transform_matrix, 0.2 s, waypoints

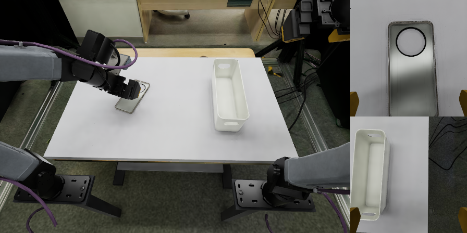R 281 -349 381, 47 2 -88, 3 -100 -1, 93. L 323 151 163, 50 -19 -84, -36 -93 0, 93. Camera -110 -56 625, 56 4 -83, 3 -100 -2
right matrix: 0.884 0.031 0.467 0.281 0.023 -0.999 0.024 -0.349 0.467 -0.010 -0.884 0.381; gripper: 0.093
left matrix: 0.787 -0.356 0.504 0.323 -0.300 -0.935 -0.191 0.151 0.539 -0.001 -0.842 0.163; gripper: 0.093

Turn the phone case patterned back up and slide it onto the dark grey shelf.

left matrix: 0.781 -0.343 0.522 0.328 -0.287 -0.939 -0.187 0.144 0.555 -0.004 -0.832 0.159
